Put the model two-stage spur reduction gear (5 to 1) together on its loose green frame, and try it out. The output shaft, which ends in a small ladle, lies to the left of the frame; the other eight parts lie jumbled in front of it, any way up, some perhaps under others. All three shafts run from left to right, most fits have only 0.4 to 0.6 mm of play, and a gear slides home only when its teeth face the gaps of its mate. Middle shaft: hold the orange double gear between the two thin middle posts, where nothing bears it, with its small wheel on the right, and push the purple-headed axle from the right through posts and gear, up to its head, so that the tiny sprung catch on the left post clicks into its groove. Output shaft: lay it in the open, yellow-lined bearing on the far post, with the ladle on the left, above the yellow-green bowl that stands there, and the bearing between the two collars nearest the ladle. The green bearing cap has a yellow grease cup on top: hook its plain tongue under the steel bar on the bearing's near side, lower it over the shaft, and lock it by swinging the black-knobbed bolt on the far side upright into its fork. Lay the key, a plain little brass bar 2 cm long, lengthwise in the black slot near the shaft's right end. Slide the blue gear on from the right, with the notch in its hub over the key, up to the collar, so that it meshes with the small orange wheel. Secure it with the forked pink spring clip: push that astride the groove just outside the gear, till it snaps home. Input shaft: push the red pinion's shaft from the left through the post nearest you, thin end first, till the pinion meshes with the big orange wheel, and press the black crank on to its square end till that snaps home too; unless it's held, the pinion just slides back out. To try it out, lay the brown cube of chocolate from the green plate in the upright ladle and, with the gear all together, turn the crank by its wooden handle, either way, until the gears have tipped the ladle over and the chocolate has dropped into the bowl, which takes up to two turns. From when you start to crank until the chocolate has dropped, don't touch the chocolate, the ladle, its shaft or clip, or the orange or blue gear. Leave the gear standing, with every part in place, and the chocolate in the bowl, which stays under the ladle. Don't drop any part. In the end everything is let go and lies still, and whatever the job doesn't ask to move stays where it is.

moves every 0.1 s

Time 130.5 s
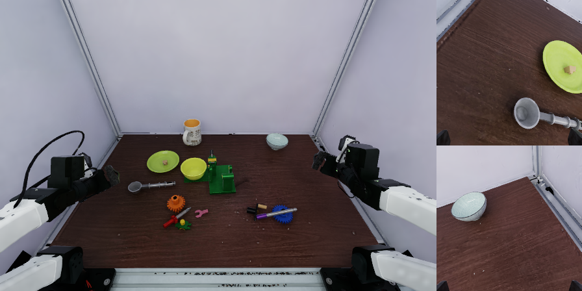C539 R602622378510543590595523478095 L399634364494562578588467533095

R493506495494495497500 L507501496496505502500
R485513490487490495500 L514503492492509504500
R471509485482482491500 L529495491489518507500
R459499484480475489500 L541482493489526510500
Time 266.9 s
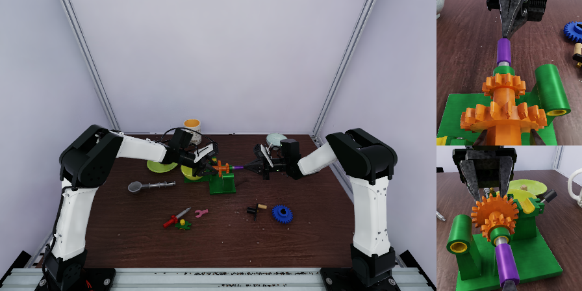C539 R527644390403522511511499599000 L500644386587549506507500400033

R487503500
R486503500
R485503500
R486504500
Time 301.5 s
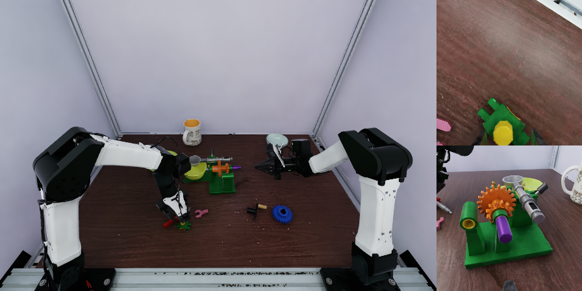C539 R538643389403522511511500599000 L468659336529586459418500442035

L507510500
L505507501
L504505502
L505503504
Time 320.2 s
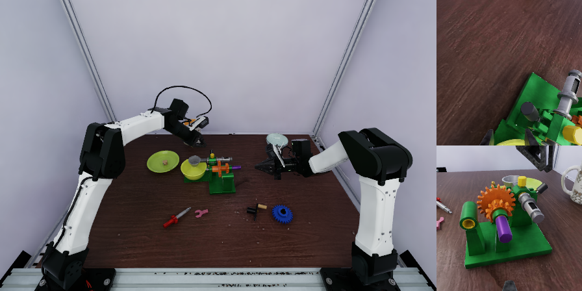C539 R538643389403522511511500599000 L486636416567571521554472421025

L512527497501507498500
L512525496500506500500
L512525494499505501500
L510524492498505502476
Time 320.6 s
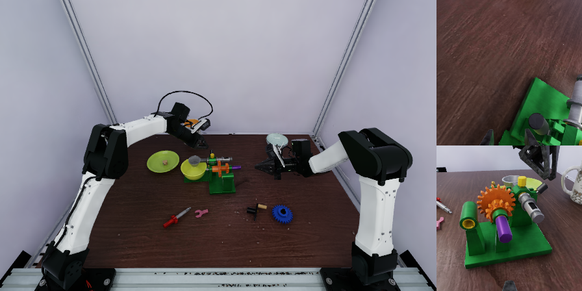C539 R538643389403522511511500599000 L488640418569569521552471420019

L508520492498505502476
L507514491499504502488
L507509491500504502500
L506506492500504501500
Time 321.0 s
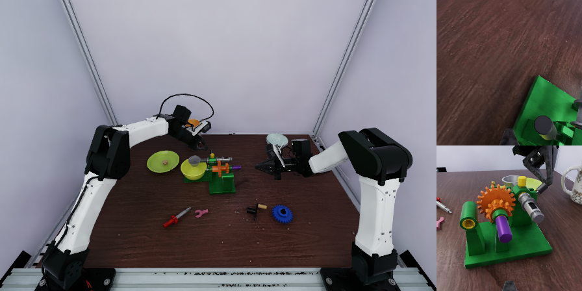C539 R538643389403522511511500599000 L489643418569570520552471420000

L505507492500504502500
L504507492499504502500
L504507492499504502500
L503507492499504502500
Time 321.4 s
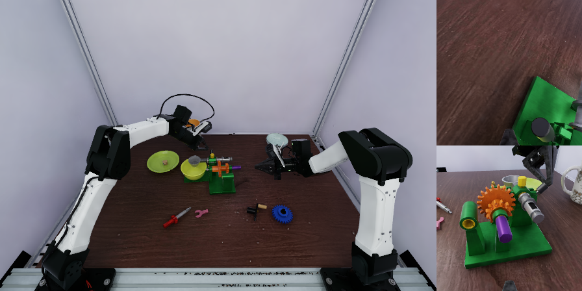C539 R538643389403522511511500599000 L489643417569570519551472419000

L502507493499503502500
L500506495
L499504497
L498503498
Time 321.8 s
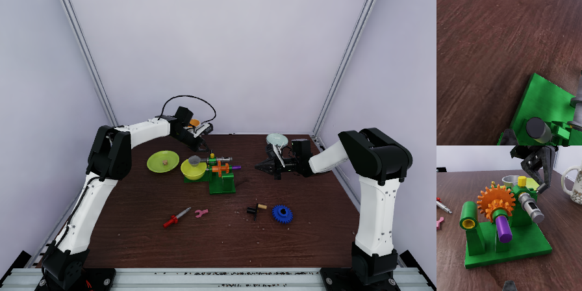C539 R538643389403522511511500599000 L490644416569571517549472418000

L498501499
hold
hold
hold
L500498501
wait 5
L502500501
L504501503500499499500
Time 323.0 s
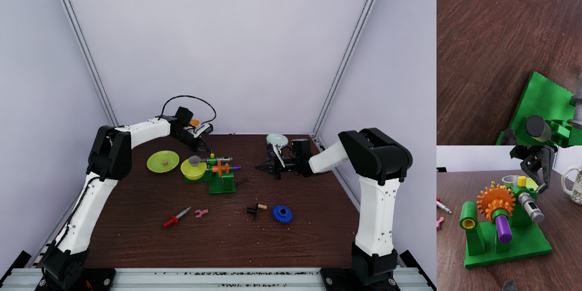C539 R538643389403522511511500599000 L490644416569571517549472418000

L508506503
L510511504
L512516503
L514516503
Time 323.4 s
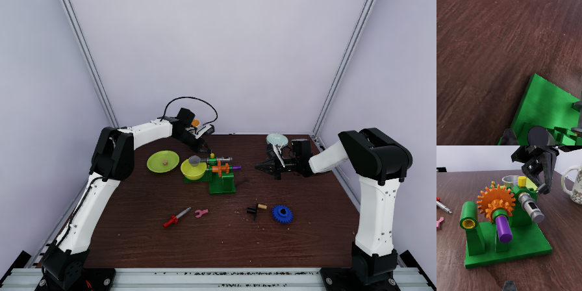C539 R538643389403522511511500599000 L492647416569571516549471418000

L512512504
L509507506
L506502506
L504500504501499500500
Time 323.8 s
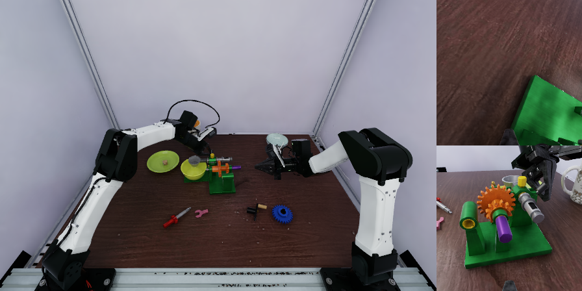C539 R538643389403522511511500599000 L494649416569571515549470418000

L503497504
L503494503
L501493498
L500493496499498501500
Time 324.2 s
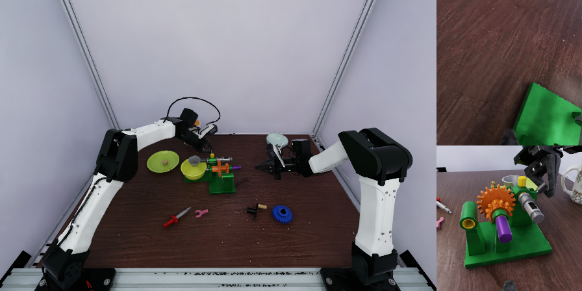C539 R538643389403522511511500599000 L495647417570570516548471417000

L500491493
L500487492
L501484489500498501500
L501481486
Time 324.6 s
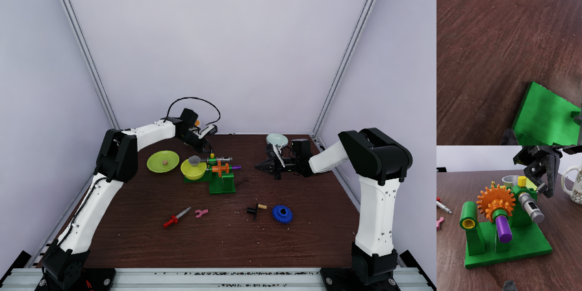C539 R538643389403522511511500599000 L495647416569570516549471418000

L501479483
L503478482
L503481484
L502483488
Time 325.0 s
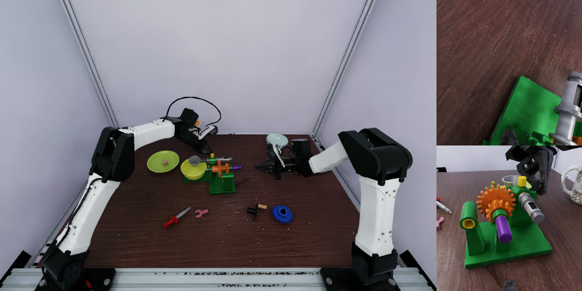C539 R538643389403522511511500599000 L495645412568571514549470418000

L501485494503499499500
L501485497503499499500
L501485497503499499500
L501485497
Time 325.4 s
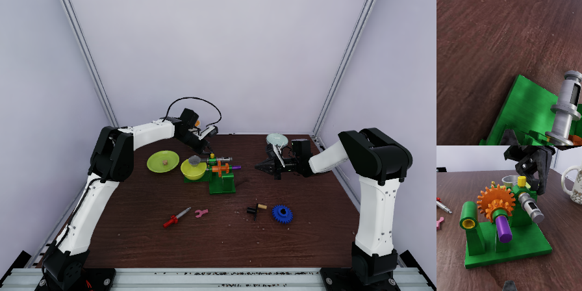C539 R538643389403522511511500599000 L495645411569571515549470418000

L501485497
L501486498
L502488499
L503492499
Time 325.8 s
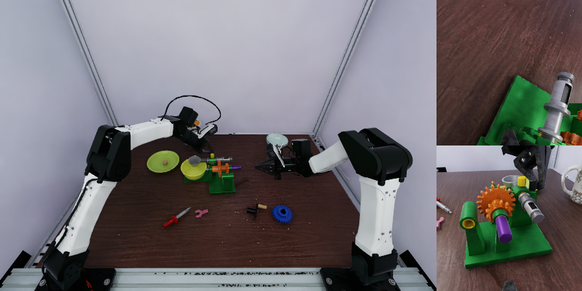C539 R538643389403522511511500599000 L495641411569571517550471418000

L502497500
hold
L501502499
L501502499
L501502499
L501502499
L501502499
L501502499
L500502499
L500502499
L500502499
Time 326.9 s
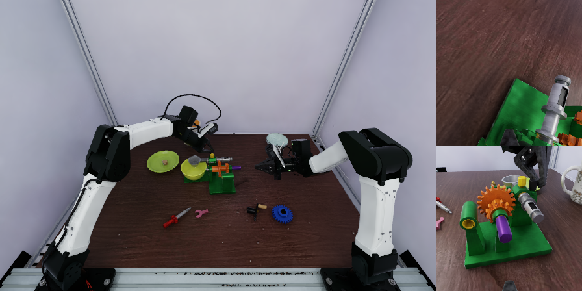C539 R538643389403522511511500599000 L495641411569570518550472418000

R498506496485505496500 L498503501498500501500
R496512492469510491500 L496503503
R491510484452517484526 L493499505
R486502475442522479526 L491496507498501501500
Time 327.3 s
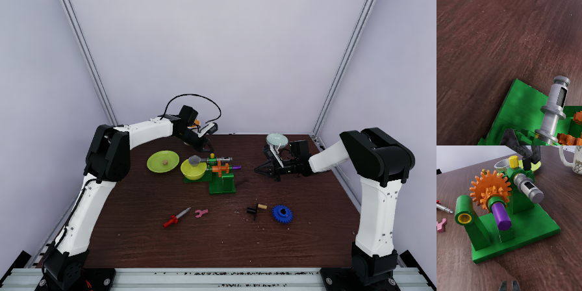C539 R537647387406533512521526594015 L495639411569570518550472418000

R482493467439527474521 L485491506
R484491464439531469500 L480491505
R492499459442537464500 L477497502498500502500
R499507454444540460500 L474495504499499503500
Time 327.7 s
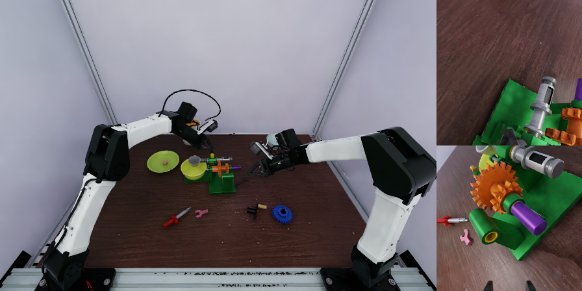C539 R529642376421560508551558563026 L495636410570570515547470417000

R507513449451544456500 L476492506
R513513449459546454500 L479491505
R518511451471547453500 L483491504
R523508453480546453500 L485492504
